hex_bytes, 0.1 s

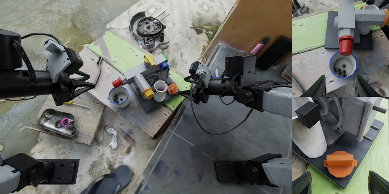R 152 471 245, -74 59 32, 41 2 91, 65. L -169 346 197, 64 65 41, 54 -1 -84, 34. Camera 692, 0 92 39, 100 0 0

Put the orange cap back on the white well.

8007FF7F880080080054E8008008007F880B7FEA79
